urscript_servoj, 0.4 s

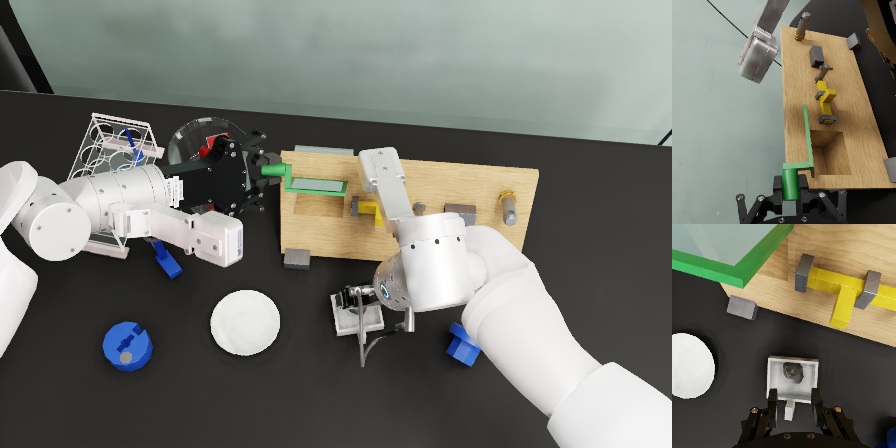R joints 78 16 -95 -57 126 50 -34, 557 -19 66, 22 24 -94, 33 -93 -16, 32. L joints -58 29 53 -52 6 -26 -37, 656 108 174, 53 -74 -42, -64 -3 -76, 16. Camera 192 -28 1007, 44 6 -90, 13 -99 0
servoj([1.3698, 0.2725, -1.6501, -1.0028, 2.2057, 0.8743, -0.5947]) # right
rq_move(140) # right
servoj([-1.0042, 0.4983, 0.9265, -0.9099, 0.1017, -0.4475, -0.6530]) # left
rq_move(198) # left

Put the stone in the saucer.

servoj([1.3738, 0.2607, -1.7200, -1.1865, 2.1048, 0.7440, -0.7779]) # right
rq_move(137) # right
rq_move(209) # left
